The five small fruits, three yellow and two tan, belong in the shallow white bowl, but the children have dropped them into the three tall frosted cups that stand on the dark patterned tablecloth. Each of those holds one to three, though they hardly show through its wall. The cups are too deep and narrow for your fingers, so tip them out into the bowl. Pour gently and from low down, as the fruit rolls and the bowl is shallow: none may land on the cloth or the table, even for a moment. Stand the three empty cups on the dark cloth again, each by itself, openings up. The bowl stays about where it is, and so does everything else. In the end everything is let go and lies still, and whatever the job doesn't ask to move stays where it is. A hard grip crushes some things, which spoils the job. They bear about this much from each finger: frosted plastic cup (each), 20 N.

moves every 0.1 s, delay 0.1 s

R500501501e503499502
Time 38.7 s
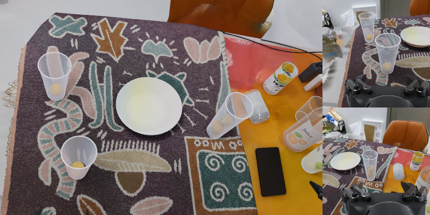C559 R627650302469559575592499539090e659580158 L493687287503557582600501496089e485613143

R501504502500498500500e510495506
R501509504500496500500e520490514
R503515505499495500500e530485522
R503519507498494500500e537481531
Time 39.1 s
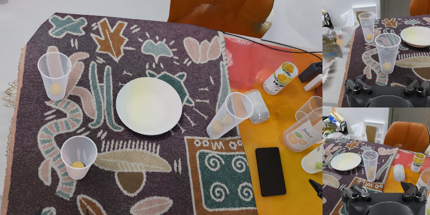C559 R627651304467558575591499541090e664578162 L493687287503557582600501496089e485613143

R503522510498492499500e542478541
R502525513498491499500e545476551
R501528516498491499500e545476561
R499531519498491499500e542477571
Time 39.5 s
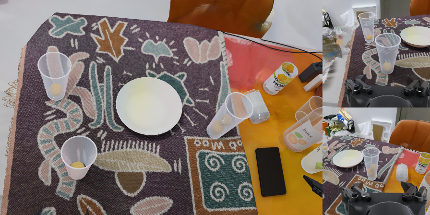C559 R629658310460558571587499549090e679570178 L493687287503557582600501496089e485613143

R496532522498490500500e537480579
R493533524499490500500e529484585
R490534527500491500500e521489589
R483535528499491500500e512495591
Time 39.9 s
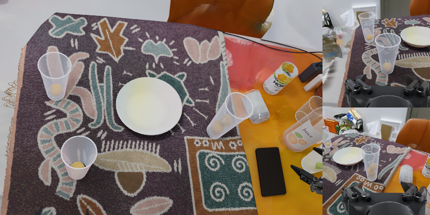C559 R628668320452556567582500558090e691563208 L493687287503557582600501496089e485613143

R477534530500491500500e503501590
R471531530501491501500e494506587
R467530528501492502500e487511580
R465527526502493502500e482514572
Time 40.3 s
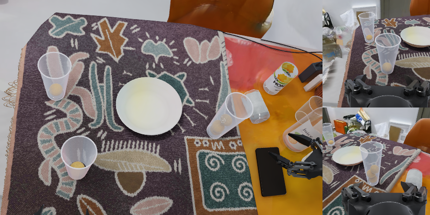C559 R620679333445554564576500565090e692563241 L493687287503557582600501496089e485613143

R464524522502493502500e479516563
R465521518502494502500e478516553
R469517514502496502500e479515542
R475513509501497502500e483512530
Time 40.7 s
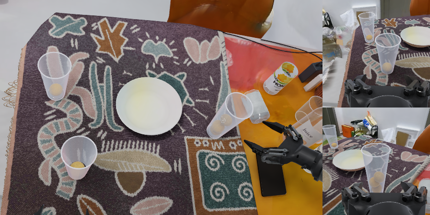C559 R607687343439549562571500570090e684568263 L493687287503557582600501496089e485613143

R484509504e489508518
R493506501e495504508
R498503499
hold
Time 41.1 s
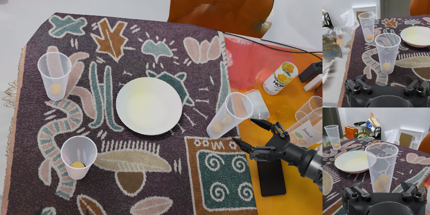C559 R602689345437548561570501572090e680571270 L493687287503557582600501496089e485613143

hold
hold
R497503503
R494505506
R487509512
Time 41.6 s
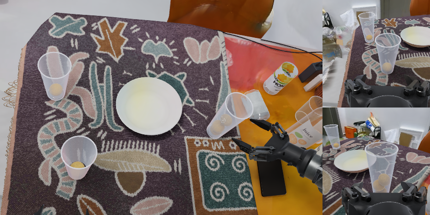C559 R601690345437548561570501571090e680572271 L493687287503557582600501496089e485613143

R484511515e490516511
R486509511e494515504
R489508508501499500495
R491509507500499500495
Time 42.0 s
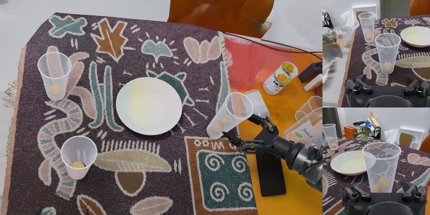C559 R597693350437547561570501571090e677576274 L493687287503557582600501496089e485613143

R490507508500499500491
R492505506500499500493
R494504504500500500490e500509497
R495504503500500500491e502510494
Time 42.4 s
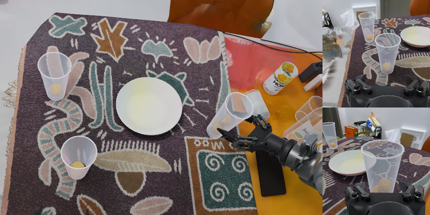C559 R593696353436547561569500572081e674579277 L493687287503557582600501496089e485613143

R497504503500500500493
R499505503
R497503502
R496502502
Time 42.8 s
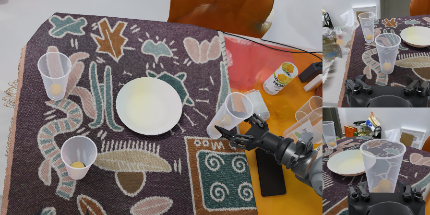C559 R592697354436547561569500572073e674582276 L493687287503557582600501496089e485613143

R497503503e501507496
R498502502500500500495e501506496
R500501500500500500495
R503501499500500500490
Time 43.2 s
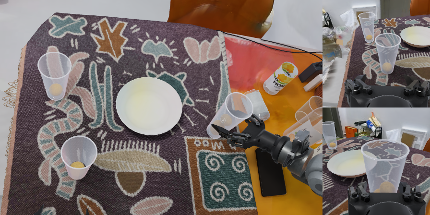C559 R590697355436547561569500572071e674583275 L493687287503557582600501496089e485613143

R502501499500500500490
R502501499500500500490
R502501499499500500490
R502501499499500500495
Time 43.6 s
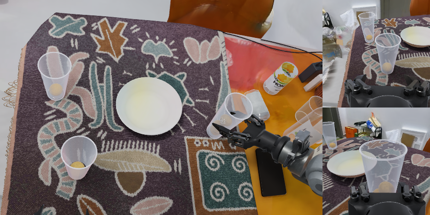C559 R590697355436547561569500572065e674583275 L493687287503557582600501496089e485613143

R501501500500500499495
R501501500500500499495
R501501500500501500505
hold
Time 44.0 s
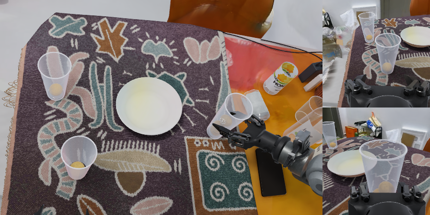C559 R591697355436547561569500572065e674583275 L493687287503557582600501496089e485613143

hold
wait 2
R500494499
R499488500
R495482504505496495500
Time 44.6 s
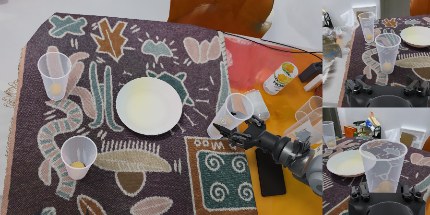C559 R591697355437548561570501572065e674582275 L493687287503557582600501496089e485613143

R490476511511493491500
R485479516513491490500
R483485518513491490500
R479491522514491490500e489505513
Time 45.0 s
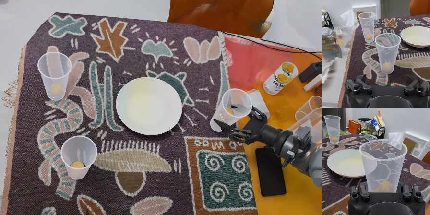C559 R589692358438548561561482577065e674580276 L493687287503557582600501496089e485613143

R474493525514490490500e485507516
R472495527513491490500
R471496528512491490500
R470495530512491491500
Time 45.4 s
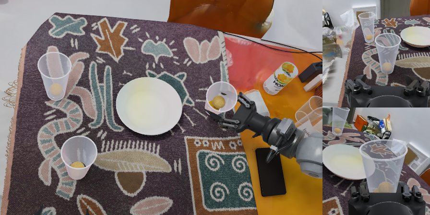C559 R582691367438547562547459578065e669582282 L493687287503557582600501496089e485613143

R471496530511492491500
R471498529511492492500
R470497529511492492500
R472498529511492491500
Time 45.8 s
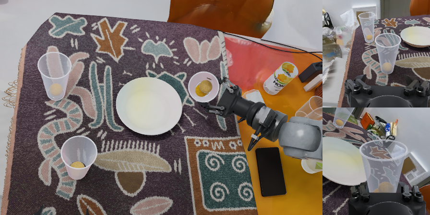C559 R573692378437546563532442575065e659584290 L493687287503557582600501496089e485613143

R471497528511492491500
R472496530512492491500
R472496528512491491500
R480496519508494494500
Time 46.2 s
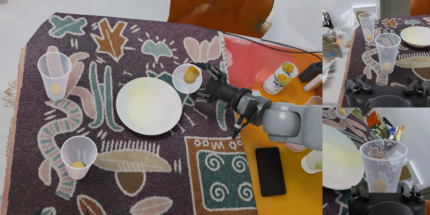C559 R564692388437545563515427567065e649587296 L493687287503557582600501496089e485613143

R483497516507495494500
R484498516509494493500
R483496517509493493500
R485497513508493493500
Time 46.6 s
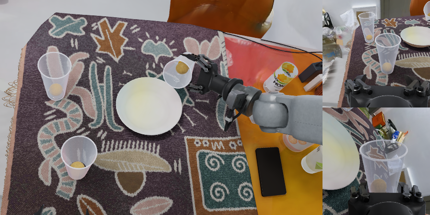C559 R559693395436544563502419559065e642588300 L493687287503557582600501496089e485613143

R488498511508494494500
R489496510507495495500
R490498507506496495500
R491499505506495495500
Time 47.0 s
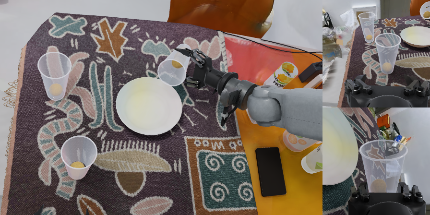C559 R556693399436543563491414550065e636589302 L493687287503557582600501496089e485613143

R492498506507495494500
R493498505506496495500
R493499503504496497500
R494500503504497498500
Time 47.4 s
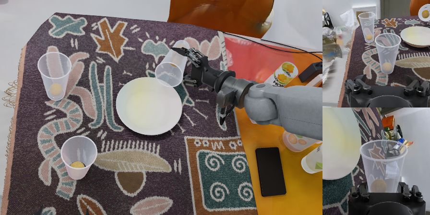C559 R554693400436543563482411542065e633590303 L493687287503557582600501496089e485613143

R496500502502498499500
R495500499
R496498500
R496497501
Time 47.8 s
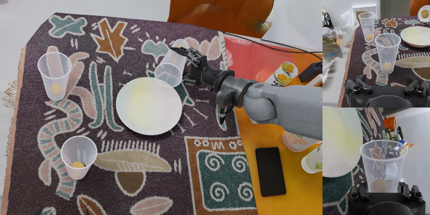C559 R554694401435543563479411540065e632591303 L493687287503557582600501496089e485613143

R496497501
R496498500
R497498501
R498498501
R499498501
hold
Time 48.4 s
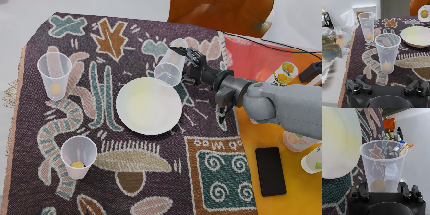C559 R553694401435543563479411540065e632591303 L493687287503557582600501496089e485613143

hold
hold
hold
R499502499505500498500
R499505499510501497500
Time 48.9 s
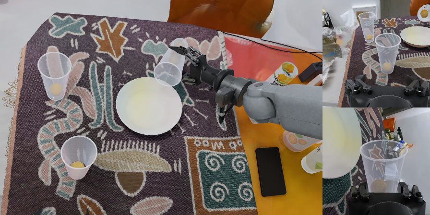C559 R553693402435542564479410538065e631591303 L493687287503557582600501496089e485613143

R498511495513500495500
R498514492515500493500
R498507492516500493500
R496501491515499493500
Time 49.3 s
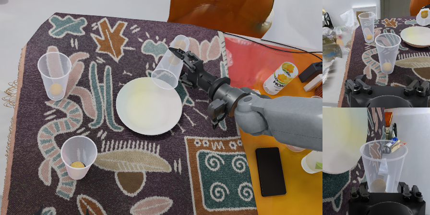C559 R553694401439532572473406519065e628596302 L493687287503557582600501496089e485613143

R497497492513499494500
R497496492511500496500
R497497492509500496500
R497497492508499496500
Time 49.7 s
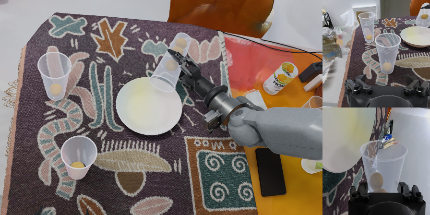C559 R553691399441522577465406500065e626599301 L493687287503557582600501496089e485613143

R497496493508499497500
R498497493507500497500
R498498492507500497500
R497496493507500497500
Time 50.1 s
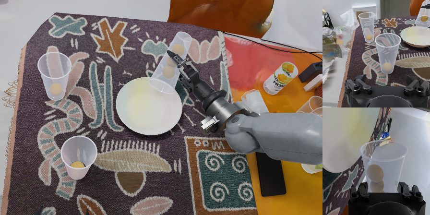C559 R552689397441516580461408489065e626600300 L493687287503557582600501496089e485613143

R497497493507500496500
R497497492507499497500
R497497492507499497500
R498498493508500496500
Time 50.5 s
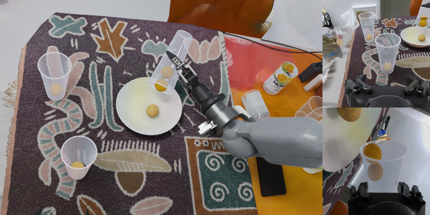C559 R551686395442509581457412479065e625602300 L493687287503557582600501496089e485613143

R498498493507500497500
R498500492506500497500
R499501495503500498500
R499503497
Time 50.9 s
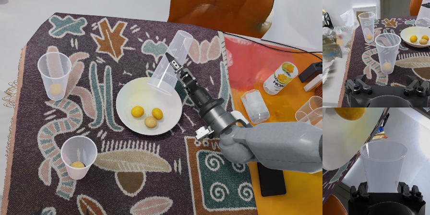C559 R550684393442503582454416471065e624603299 L493687287503557582600501496089e485613143

R500502499
R500502499
R501502499
R501502499
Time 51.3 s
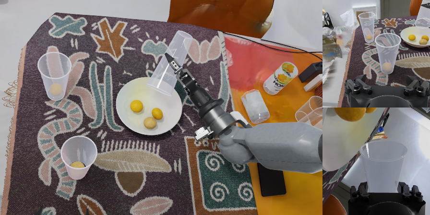C559 R550684393442503582454416471065e624604299 L493687287503557582600501496089e485613143

R501502499
hold
hold
hold
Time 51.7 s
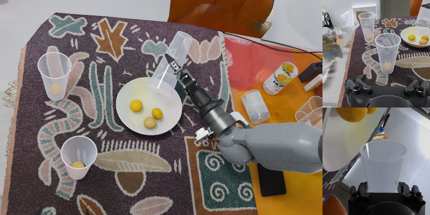C559 R550685393442504582454416471065e624604299 L493687287503557582600501496089e485613143

hold
R500497500498500502500
R501493499495501505500
R504491500491503509500
R507491500488505512500
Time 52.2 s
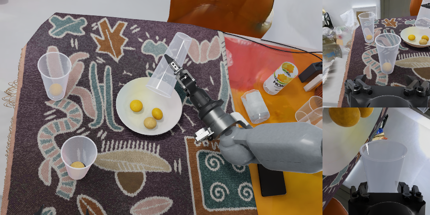C559 R549684392442505581458413476065e626602299 L493687287503557582600501496089e485613143

R508492499486505513500
R508493497486505514500
R511493497486505514500
R512495494486505513500
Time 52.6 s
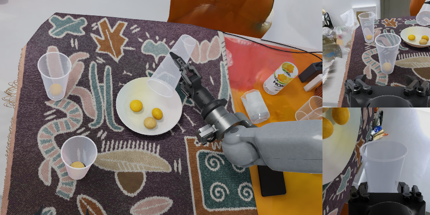C559 R551682390445512583474404497065e632597300 L493687287503557582600501496089e485613143

R515495493486505513500
R515495492486505513500
R518496491486505513500
R518496489486505513500
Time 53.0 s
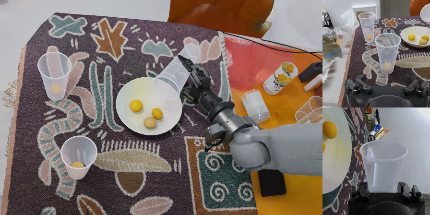C559 R556682386448520583492402519065e641594298 L493687287503557582600501496089e485613143

R521497488486506513500
R521497487486505513500
R522498486486505513500
R523498486486505513500
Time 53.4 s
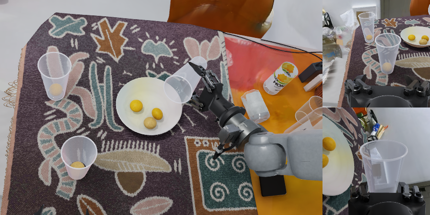C559 R562682380448528581512409539065e651590294 L493687287503557582600501496089e485613143

R523499485486505513500
R524499485486506513500
R524500485486506513500
R523500484487505513500
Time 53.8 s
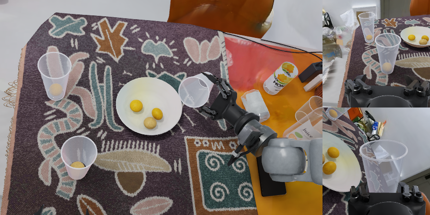C559 R570684373448535578531423556065e660586288 L493687287503557582600501496089e485613143

R524501485487505513500
R524503484486505513500
R522504485486505513500
R521504485486505513500
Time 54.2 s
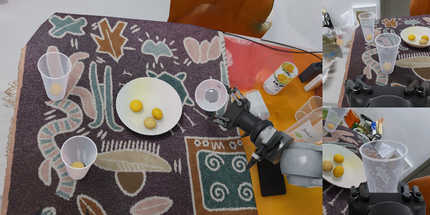C559 R578685367445540573547443567065e668583282 L493687287503557582600501496089e485613143

R520505486486505513500
R519505487486505513500
R517506489486505512500
R517506490486505512500
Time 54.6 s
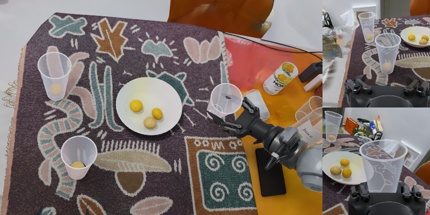C559 R584688361441545567560468573065e674581276 L493687287503557582600501496089e485613143

R515507492487505512500
R515508493488505512500
R512510494491503509500
R511512496494502505500
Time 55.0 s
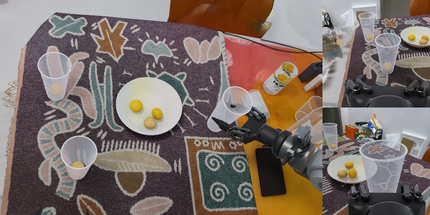C559 R588691357437546562568493573065e676581273 L493687287503557582600501496089e485613143

R508511497495502503500
R503506498498501502500
R500504499
R500505500
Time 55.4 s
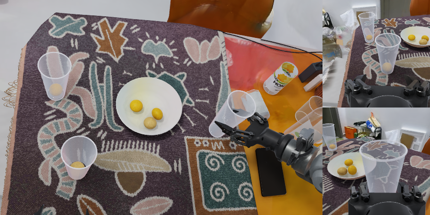C559 R591694355436547561569500572065e676582273 L493687287503557582600501496089e485613143

R499506500
R499506499
R499504499
R499505500
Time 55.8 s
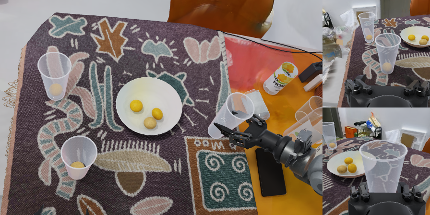C559 R591696355436547561569500572065e675584273 L493687287503557582600501496089e485613143

R499505500e500507496
R499504500499500500525e501506495
R501504498499500500525
R502501499500500500518
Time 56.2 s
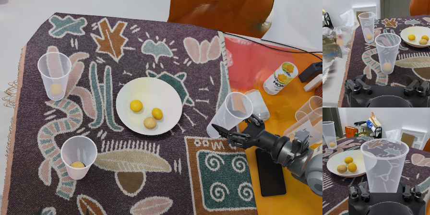C559 R590698355436547561569500572077e675586272 L493687287503557582600501496089e485613143

R502499500500500500505
hold
hold
hold
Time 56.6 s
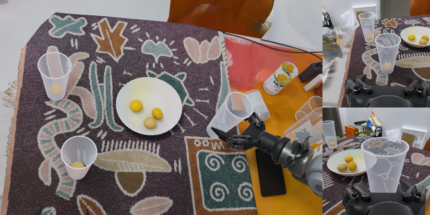C559 R591698355436547561569500572088e675586272 L493687287503557582600501496089e485613143

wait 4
R504497497 L500500502503501499500
R507494493 L501500503506502499500
R515489487 L500508509510505499500
R520485482 L501513516513507498500e480510514
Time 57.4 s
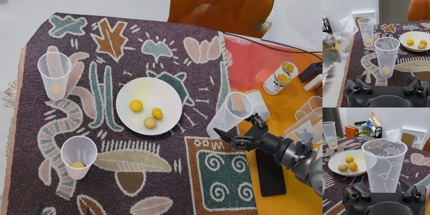C559 R593696353436547561569501573088e677584270 L494685290505550586600500494089e484614144

R525482482 L499520521513506498500e480519522
R525479484 L500522523513506498500
R524476488 L500521520511506498500
R524474491500502499500 L499518517510505498500
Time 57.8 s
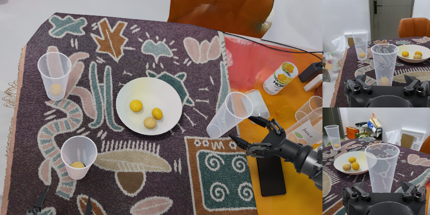C559 R601689347436547560569501573088e684577262 L494690298515531594599500484089e479620151

R523472496 L500511512506503499500
R521469499500502500500 L500509508
R520467505500503499500 L501503504
R518467508 L501501502
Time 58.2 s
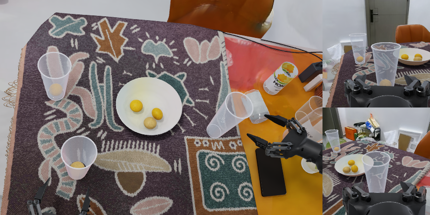C559 R609679344437549561570501571088e689569252 L494694303518524595598500481089e478625157

R510477506 L502501500
R510481507
R508483505500501500500
R510480509
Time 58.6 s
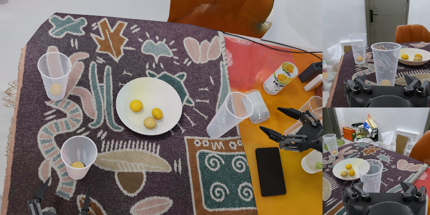C559 R613670346439549562571500570088e691565245 L494694303519524595598500481089e478625158

R505487505500502500500
R505489505
R503490503
R505490505
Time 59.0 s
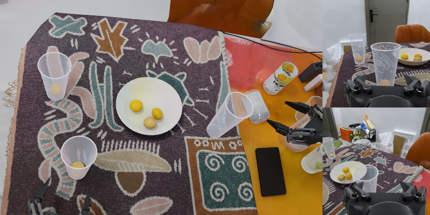C559 R615665348440549563572501569088e692564241 L494694303519524595598500481089e478625158

R503492504500501500500
R503493504
R502494502
R502494502500501499500
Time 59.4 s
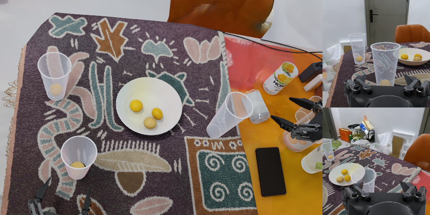C559 R616662350440549563573501568088e692563240 L494694303519524595598500481089e478625158

R502494503500502499500
R502493504
R502497502
hold
